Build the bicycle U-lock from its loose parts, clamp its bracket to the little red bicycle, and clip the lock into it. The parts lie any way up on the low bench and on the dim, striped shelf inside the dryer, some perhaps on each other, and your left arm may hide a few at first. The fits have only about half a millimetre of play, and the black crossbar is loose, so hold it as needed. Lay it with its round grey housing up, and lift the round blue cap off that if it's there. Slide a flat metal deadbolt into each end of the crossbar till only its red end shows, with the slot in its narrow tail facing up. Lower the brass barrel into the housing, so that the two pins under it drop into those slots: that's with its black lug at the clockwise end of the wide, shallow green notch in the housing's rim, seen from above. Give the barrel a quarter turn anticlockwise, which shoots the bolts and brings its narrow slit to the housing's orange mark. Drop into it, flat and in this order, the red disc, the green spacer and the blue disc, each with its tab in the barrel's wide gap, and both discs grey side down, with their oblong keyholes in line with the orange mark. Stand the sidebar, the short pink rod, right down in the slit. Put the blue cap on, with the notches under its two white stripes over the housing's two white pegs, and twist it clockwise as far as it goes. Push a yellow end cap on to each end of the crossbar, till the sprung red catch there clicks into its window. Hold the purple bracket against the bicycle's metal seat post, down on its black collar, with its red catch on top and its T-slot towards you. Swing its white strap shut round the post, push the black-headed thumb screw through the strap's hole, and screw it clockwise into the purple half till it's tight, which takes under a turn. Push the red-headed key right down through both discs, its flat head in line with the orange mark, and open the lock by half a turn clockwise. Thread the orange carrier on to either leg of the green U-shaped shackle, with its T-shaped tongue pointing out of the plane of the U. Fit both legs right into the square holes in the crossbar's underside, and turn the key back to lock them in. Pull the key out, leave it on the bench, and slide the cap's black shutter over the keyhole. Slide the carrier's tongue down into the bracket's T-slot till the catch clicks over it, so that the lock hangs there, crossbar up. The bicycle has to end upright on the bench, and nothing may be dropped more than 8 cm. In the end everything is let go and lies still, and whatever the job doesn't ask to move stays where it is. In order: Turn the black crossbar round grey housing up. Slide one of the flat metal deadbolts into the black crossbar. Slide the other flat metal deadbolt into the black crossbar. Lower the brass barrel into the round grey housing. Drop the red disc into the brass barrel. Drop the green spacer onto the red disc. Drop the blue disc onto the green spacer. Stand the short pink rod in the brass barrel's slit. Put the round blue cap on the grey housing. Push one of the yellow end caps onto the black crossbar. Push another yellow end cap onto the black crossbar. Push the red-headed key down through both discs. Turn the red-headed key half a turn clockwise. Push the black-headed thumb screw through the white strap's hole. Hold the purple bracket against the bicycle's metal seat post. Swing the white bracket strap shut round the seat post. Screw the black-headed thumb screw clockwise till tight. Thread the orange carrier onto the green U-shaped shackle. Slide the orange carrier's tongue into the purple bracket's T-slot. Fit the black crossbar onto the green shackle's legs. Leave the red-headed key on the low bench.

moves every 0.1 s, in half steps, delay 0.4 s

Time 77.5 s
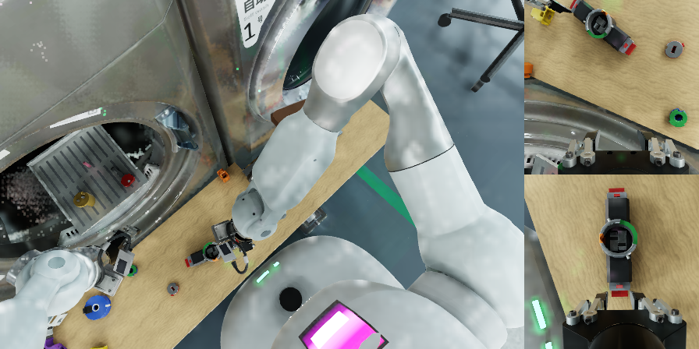C572 R481733274482598490462502592034e535588321 L416702270499595531451526417055e417568181

L463468515513526522500
L460466515513524522500
L460468515513524522500
L460468515513526522500e498508466
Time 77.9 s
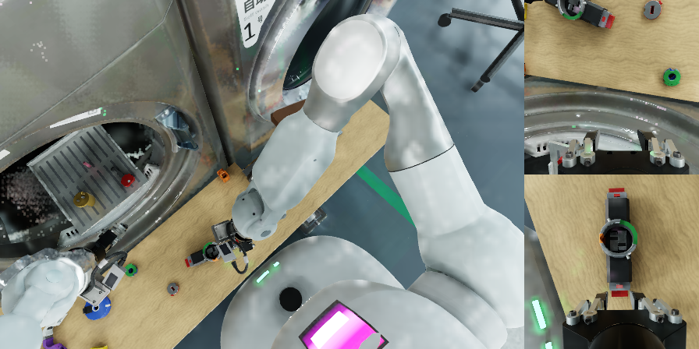C572 R481733274482598490462502592034e535588321 L408696273490591540431523431055e418566176

L458468514513526522500e498510466
L458468514514524520500
L456468514514522520500
L456474517513522522500
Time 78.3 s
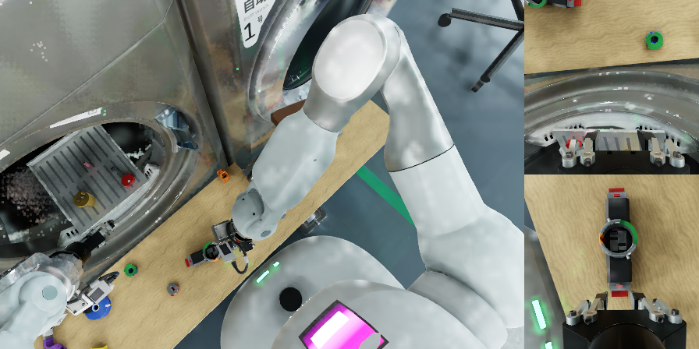C572 R481733274482598490462502592034e535588321 L400690276484585551415515449055e418566171

L460482518510520519500
L473492513508514512500
L484506512503506505500
L492518512
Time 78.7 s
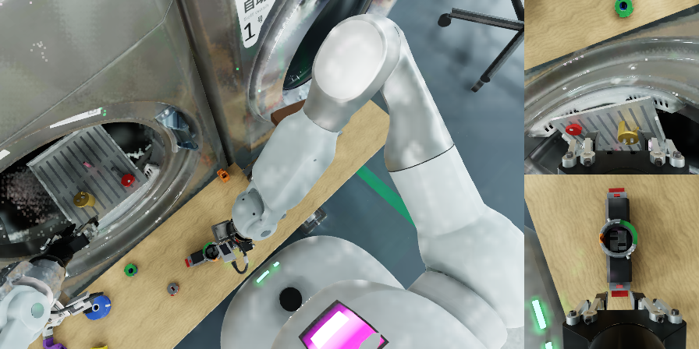C572 R481733274482598490462502592034e535588321 L392684279482576562406504467055e418567166

L498516514500502500500
L499516513
L499514513499502502500
L501512511
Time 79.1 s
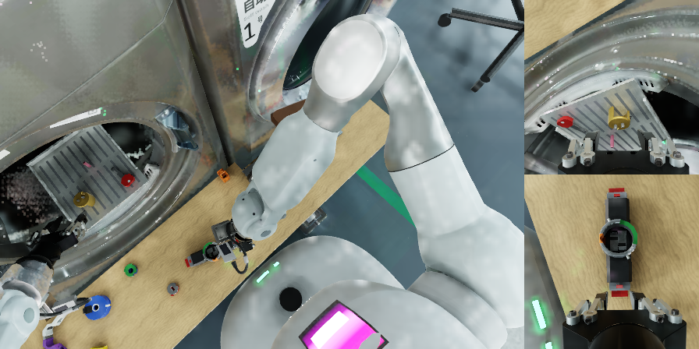C572 R481733274482598490462502592034e535588321 L386683282481572567403498475055e417569167

L501512511
L499510510500502500500
L501506508
L502502504
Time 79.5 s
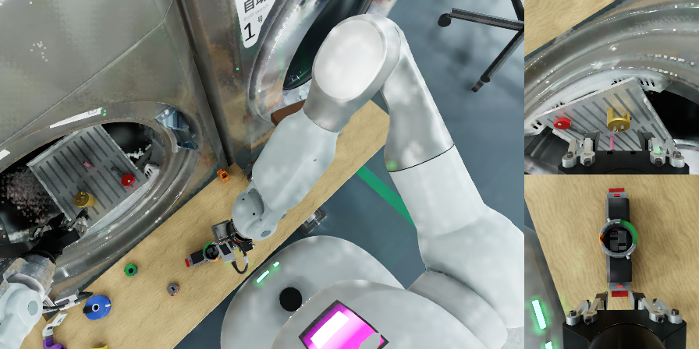C572 R481733274482598490462502592034e535588321 L385685284481572567403497475055e416570170

L503500503
L503500503
hold
hold
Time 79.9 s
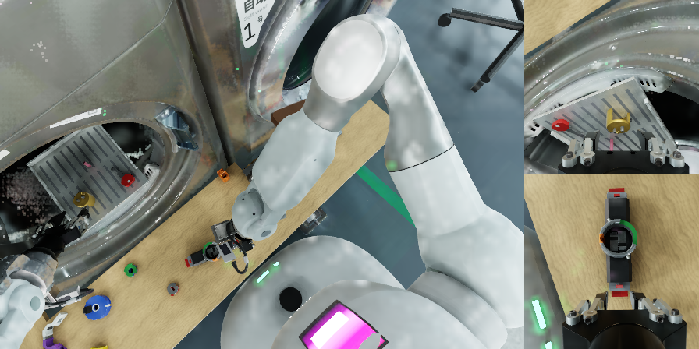C572 R481733274482598490462502592034e535588321 L385687286481572567403497476055e415571172

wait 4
L498506506
L495512512502500501500
L497518513
L496522510500500500500
L496520510
L495520509501500498500
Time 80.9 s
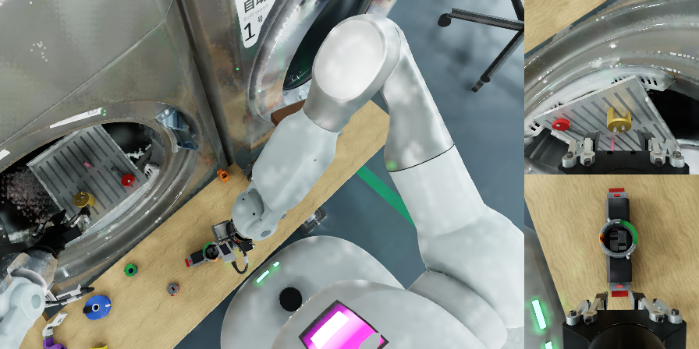C572 R481733274482598490462502592034e535588321 L385687287481572567403497476055e415571173

L498520511
L496520510
L499518510
L498514509
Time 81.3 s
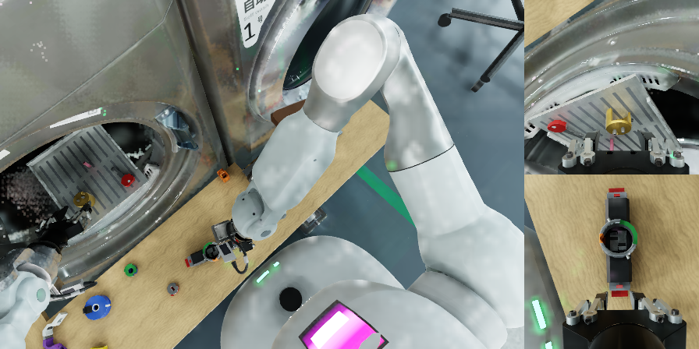C572 R481733274482598490462502592034e535588321 L384690290481570568403497477055e414573177

L499514507
L498514509
L499512507
L500508503500500500471
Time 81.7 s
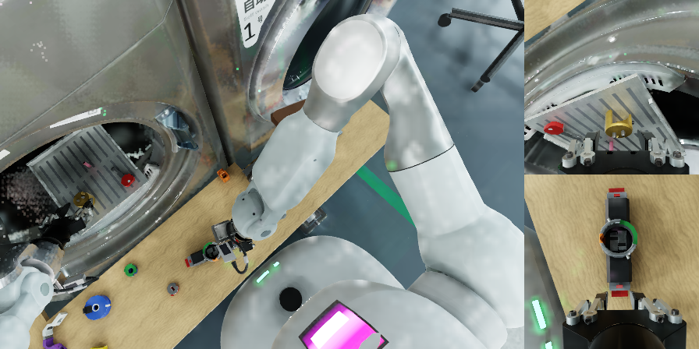C572 R481733274482598490462502592034e535588321 L383693292481570569403497477055e413576180

L502504501500500500471
L501502498500500500479
L500502497500500500485
L500502497500500500485
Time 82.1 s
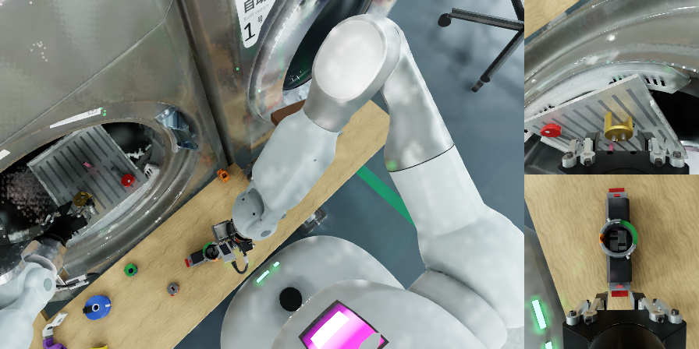C572 R481733274482598490462502592034e535588321 L383695294481570569403497477051e412577182

L500502497500500500485
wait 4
R504472501 L512488486
R509444502497502500500 L522474474
R504444498486512507519 L531460468501498493490
R503458497478520510519 L531450468505496488490
R503470503474524512514 L527442481509494478490
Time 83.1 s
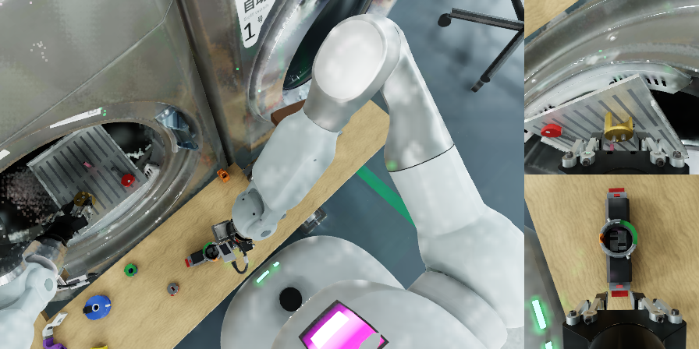C572 R482732274482598490462502592034e536587322 L383695294481570569403497477042e412577181

R499476504474526512500 L524436494509494468490
R500482506474526512500e574514522 L530446500511492467490
R497484503473526513500e572520521 L540458500512490468490
R496488507472526510500 L559476496509492465490
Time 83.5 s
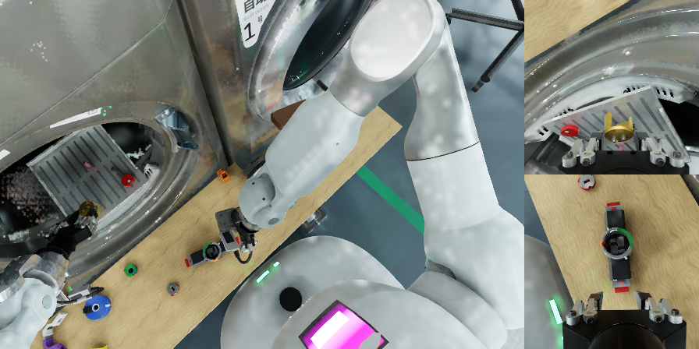C572 R482723273476595481470511595051e548583325 L391691286486572568403505476042e414574172

R493490508472526510500 L566484494509494465490
R485492514474528512500 L566488494511494467490e496532456
R485494514474528512500 L568492493509494465490
R484496515474526512500e563552513 L569496491508494464490
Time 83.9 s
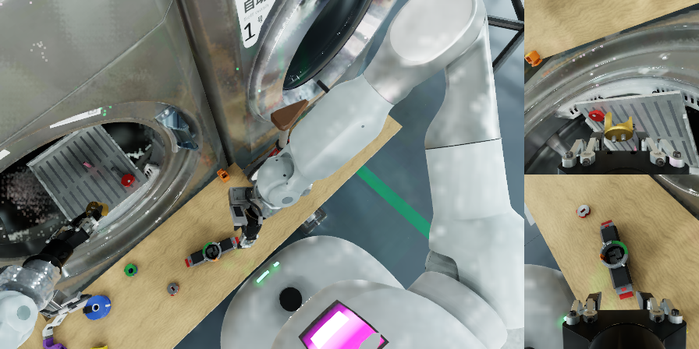C572 R481718273463587468485528595053e563586329 L399683285500570572409530471042e415574163

R483498517473526513500e560556510 L570498490506494466490
R477496520474526514500 L572498491508492467490
R477498520475526513500 L572500491508492464490
R477498517474526512500 L566508491509494463490
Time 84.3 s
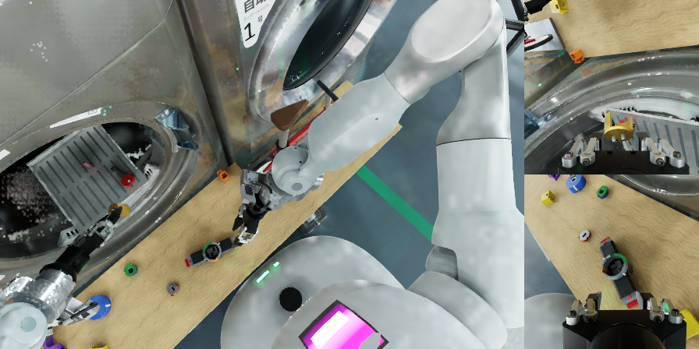C572 R479717273450577459499546589053e575593332 L413682283513564576421553470042e414580155

R479500518474526512500 L559516491509494463490
R477500520475526513500e534554498 L549532490506492463490
R479500518475526513500e531556498 L543542490505492461490
R476496521474526512500 L532558491505494461490e479554527
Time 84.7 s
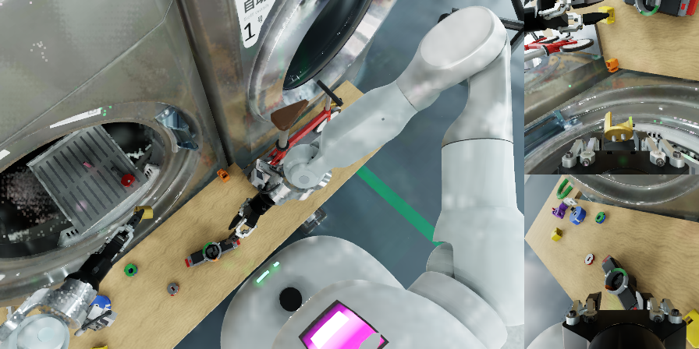C572 R475716274436562455509564577053e584604334 L427682281524555580438572470042e414586151

R477498520474526512500 L525570490505494461490e478560540
R477500520475526513500 L518586489502494462490
R480502517477524511500 L516596488500494463490
R477500517477524511500 L514596491499496465490
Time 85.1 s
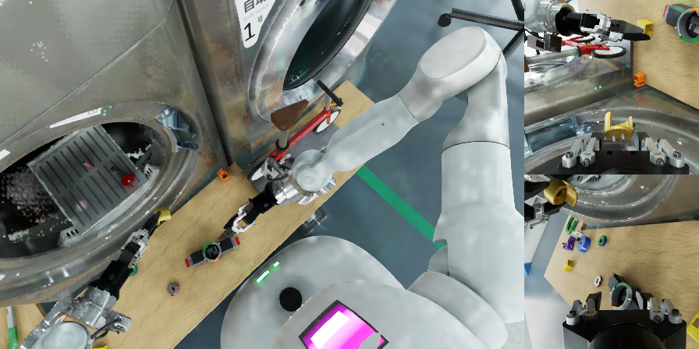C572 R470716275423547457515579560053e589614333 L437685281533541585461588473042e411593152

R478500516474524512500e512558489 L516598490499498465490
R478500513474524512500e509560487 L514594493501496466490
R476496521475524513500 L517592493502496467490e502596552
R484498512488514508500 L518566492500500479490
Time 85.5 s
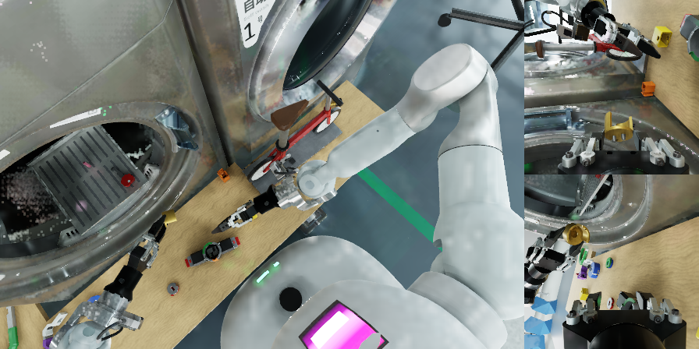C572 R466715278412532465517590541053e591624332 L438697280538526589487597477042e407605162

R484502510486514507500 L515540492497502492490
R478498510477522511500 L508510499
R475502507475524513500 L502496507
R468500509475522513500e501570474 L500494506
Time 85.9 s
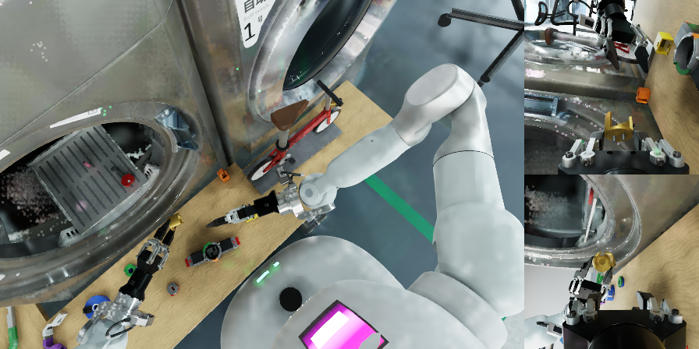C572 R462714280405519475514597521053e592635330 L438711280539515591509598480042e406620173

R466500505485514508500e503556476 L500494506
R469496508495506503500 L500494506
R471494506 L500496506
R479502500499502502500
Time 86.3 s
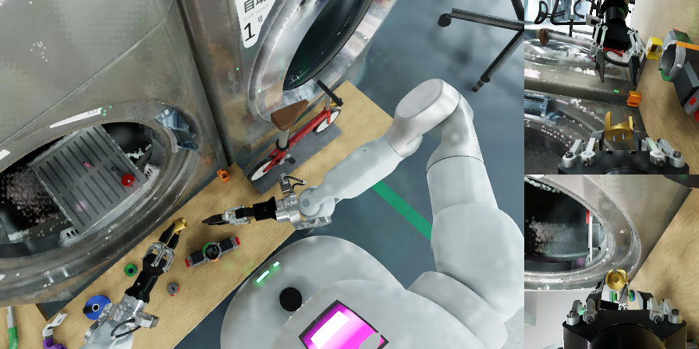C572 R458714282401509487509600503053e591643328 L439715279540515590511597479042e407623174

R482502500e503524487
R484502500e509526484
R482498505499502502500
R482498505
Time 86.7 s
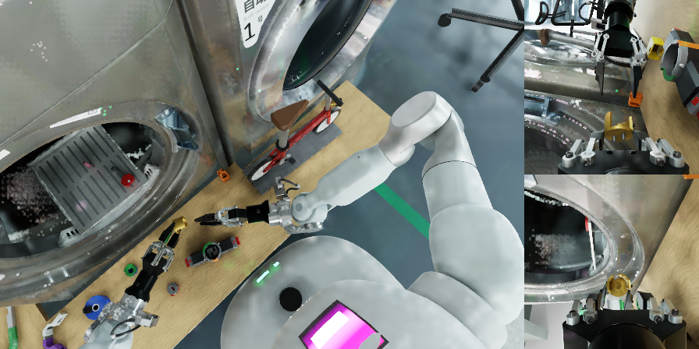C572 R452714282401506491506600498053e591650325 L439715279540515590511597479042e407623174

R490504499
R496502499e502510494
Re505508494
hold
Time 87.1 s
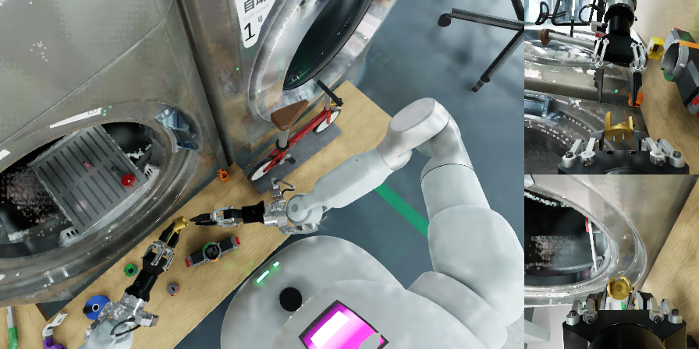C572 R449714282400505492505600497053e591653323 L440714279540514590511597479042e407623174

hold
hold
hold
R493504502500504500500
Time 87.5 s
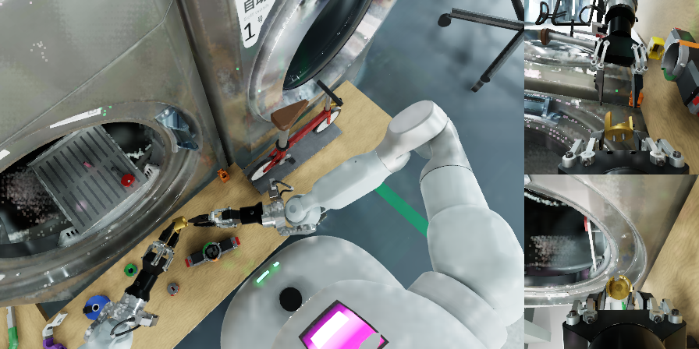C572 R448714282400505492505600496053e591655323 L439714279540514590511597479042e407623174

R486504504500506500500
R483504501500506500500
R482500500e499520489
R483502498e503520487
R480496501
R483496501
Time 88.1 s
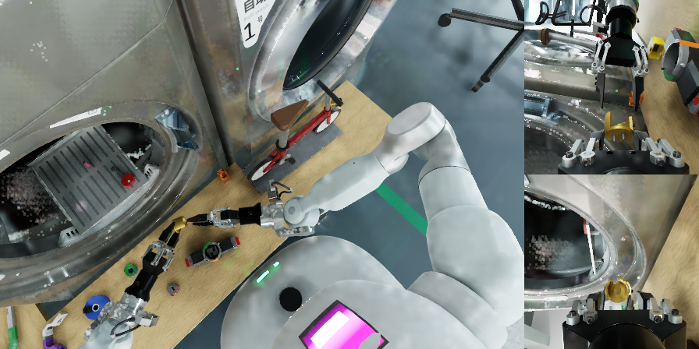C572 R447715283400505495505600497053e590656322 L439714279540514590511597479042e407623174

R491500498500500500472
R497500500500500500472
R497498500500500500480
R499500502500500500485
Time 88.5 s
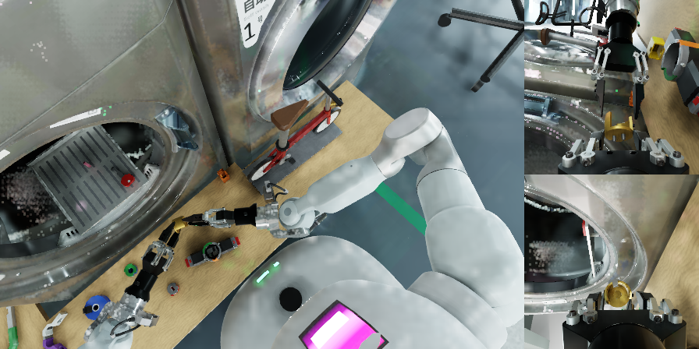C572 R444715283400505496505600497053e589659321 L439714279540514590511597479042e407623174

R500502500500500500485
R500502500500500500485
hold
hold
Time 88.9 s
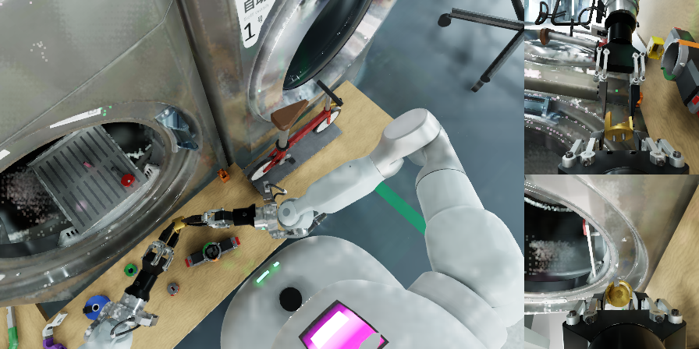C572 R443715282400505496505600497041e589659320 L439715279540515590511597479042e407623174

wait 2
L501500498500500500514
L501500498500500500512
L501500498500500500509
R498496499 L498504499
R498496499 L498504499
R498496499
R498496499
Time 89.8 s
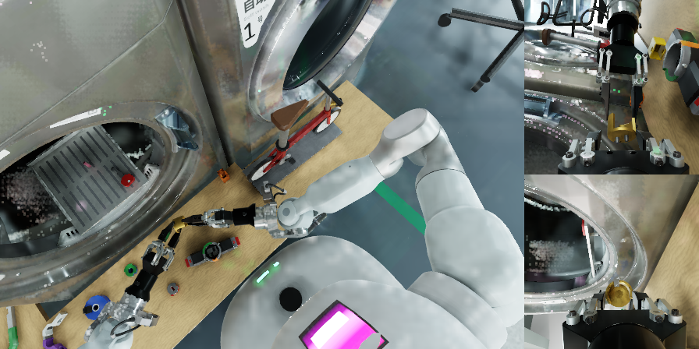C572 R443716283400505496506600497041e589659320 L440714279540514590512597480051e407623174

R498496499 L487500473
R498496499 L477496448
R508488497511492494490 L478500446483496495500
R520480496523482489490 L490502460468494494500
R528474498527480487490e536442523 L499488480468494494500
R534482495527480484490e538446517 L501484493470494495500
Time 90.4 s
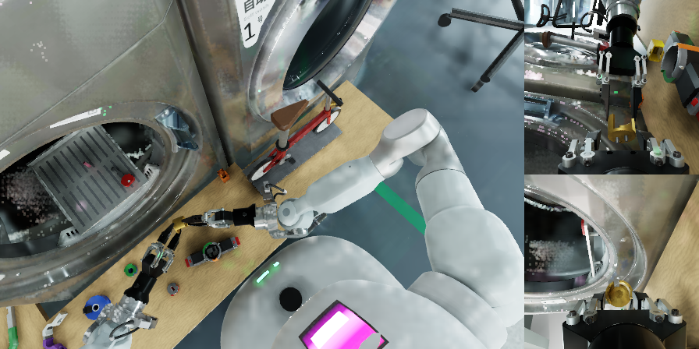C572 R443715283400505496506600497041e589658321 L439714276541514590511597480052e407622172

R530474497526480486490 L507484495470494495500e507452456
R527474500527480487490 L508484497468496494500e509456460
R532480494526480486490 L508484494467496492500
R531480495526480486490 L508486497468496494500
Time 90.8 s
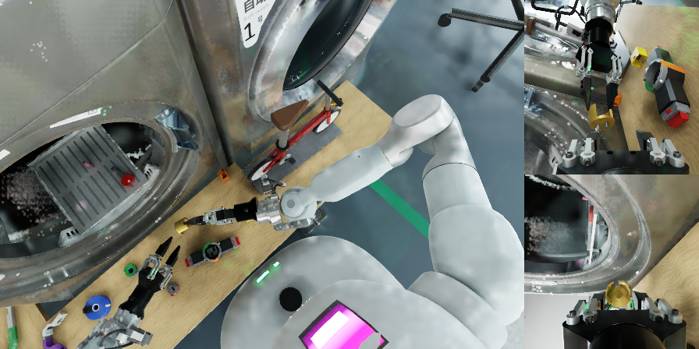C572 R447713281402516485514598514041e592650325 L439717268539533586516589458052e407614163

R528478495526480486490 L511486499470496495500
R528478495526480486490e526464501 L511490499469496496500
R529478494527480487490e524468500 L515492498467498495500
R524472500528482490490 L515492498467500495500
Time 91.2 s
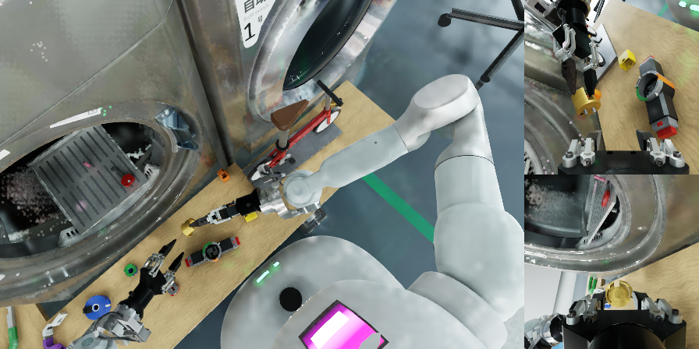C572 R452708280407528476519592533041e596640328 L441718266539551577522576438052e408606158

R524472497526480488490 L514496496467500495500
R525478493526480486490 L515498495466500497500
R521480494527480487490 L517502493464500495500
R519482490527478487490 L518500495464500495500e501476554
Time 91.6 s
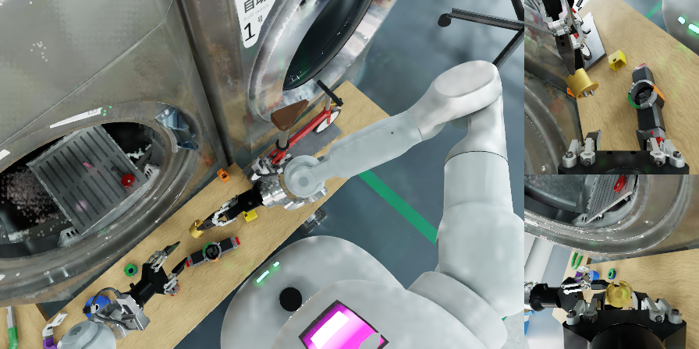C572 R459704279416545469522580556041e600630329 L444718263539569561529553421052e408597161

R515488489526480486490 L514502493466498497500e502480555
R510492485526480486490e469488510 L515504492466498494500
R507498480526480486490e457488513 L515508489463500494500
R502496480526480486490 L512508495464500495500
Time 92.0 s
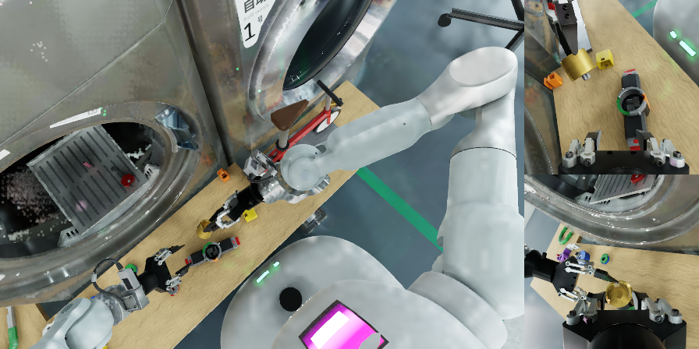C572 R464700278427560468520564574041e600623330 L447718261542581541533529410052e408590171

R500506476526478483490 L508508497480500498500
R498514475526478483490 L503506500494502500500
R491520474526480483490 L503504497
R487526475526480483490e387456502
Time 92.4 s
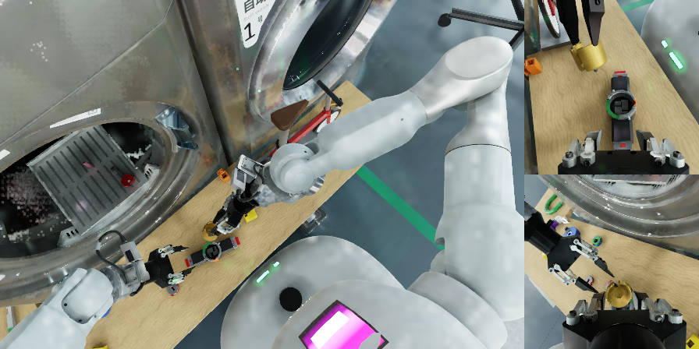C572 R467700277439574471515546587041e592619333 L450719259546586520537502407052e409586182

R485528471527480481490e375446494
R488534474528480480490
R488536471526480483490
R486532480522484487490e395454469
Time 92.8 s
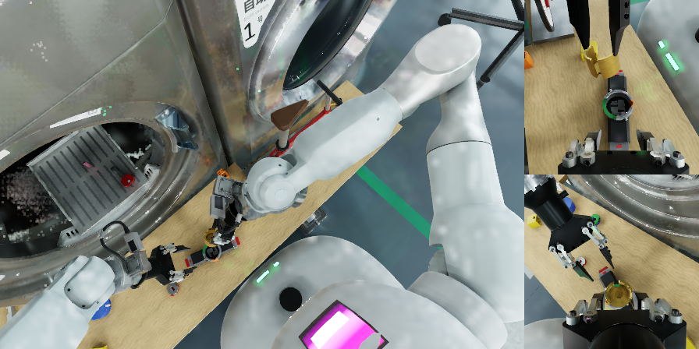C572 R466702273452585479506528596041e575613334 L450720259546587515536497407052e410586187

R489526485515488489490e413448466
R495526496509494492490
R500526500
R499520504
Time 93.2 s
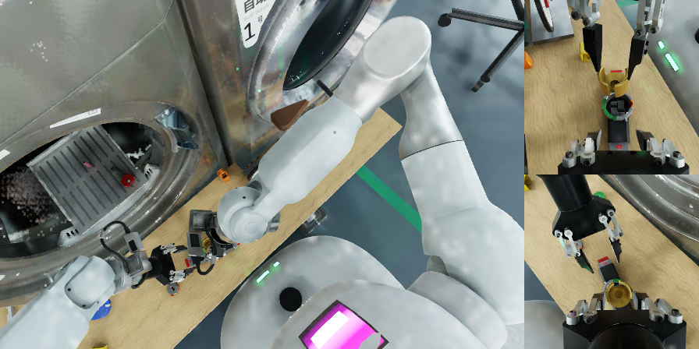C572 R464708268466593490496509599041e552606332 L450720259546587515536497407052e410586188

R498518506e481476488
R496516505e478470486
R499518507504498498490
R502518504
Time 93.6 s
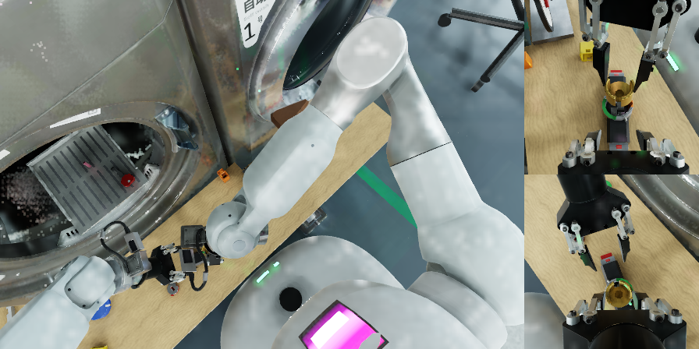C572 R464713266470595493492504600041e542600328 L450720259546587515536497407052e410586188

R499510504
R499504504e495494496
R498500506e495492496
R498500506
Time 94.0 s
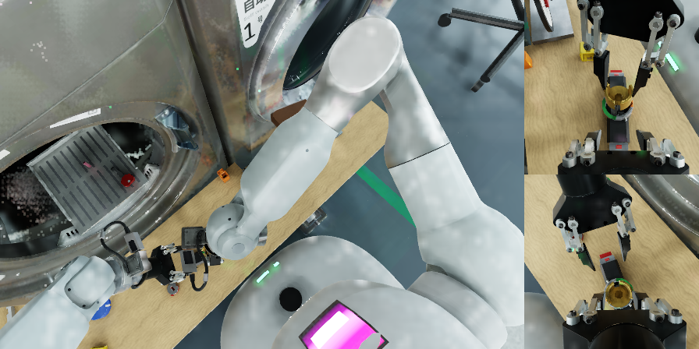C572 R463716266471595494491504600041e539597326 L450720259546587515536497407052e410586188

R499502504
R499502504
R499500504
hold
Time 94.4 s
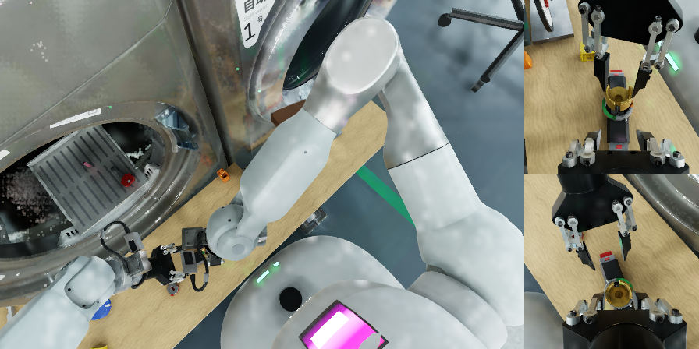C572 R463716266471595494491504600041e538597325 L450720259546587515536497407052e410586188

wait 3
L502512501
L503524503
L506532502
L509532502500500500500
L509522502
L507518501
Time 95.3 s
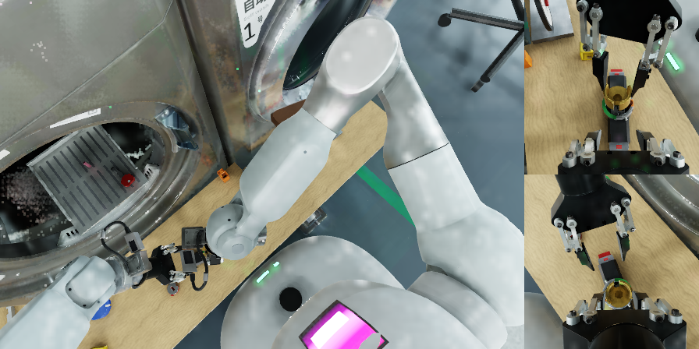C572 R463716266471595494491503600041e538597325 L450720259546587515536497407052e410586188

L505516504
L505516504
L506514505
L505514504
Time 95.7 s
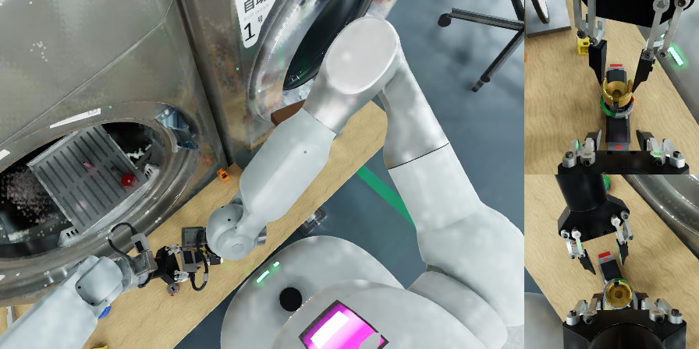C572 R463716266471595494491503600041e538597325 L452726259546587515537497407052e409590191

L505514504
L505512504
L505506504502500501469
L502502504502500501469e498506493
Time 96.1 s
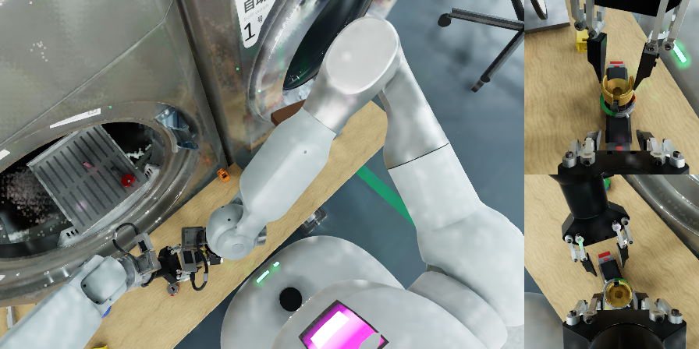C572 R463716266471595494491503600041e538597325 L452730260546587515537497407052e409592193

L502500501500500500477
L502498501500498500485
L500498500500498500485
L500498500500500500485
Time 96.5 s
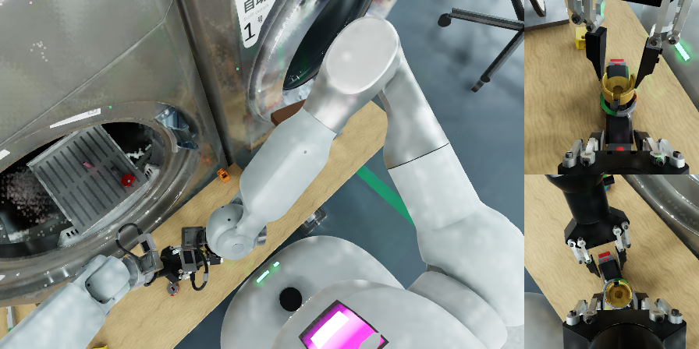C572 R463716267471595494491503600041e538597325 L453732260546588515536497407040e409593194

hold
hold
hold
hold
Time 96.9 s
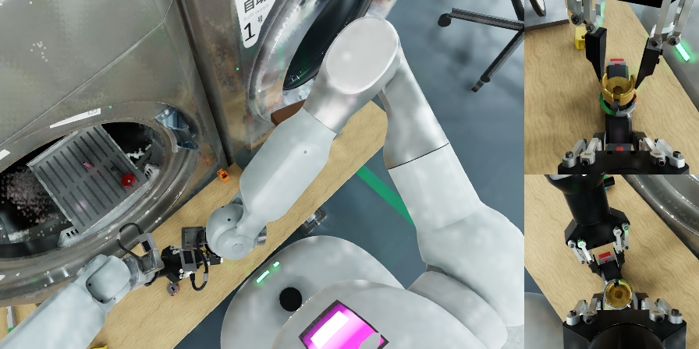C572 R463716267471595494491503600041e538597325 L453732260546588515537497407036e409594193

R501504498
R501508498
R500510497502498501490
R500512494
R501512493e490494494
R501514496e490492494
R500512500
R500512500
R498516496
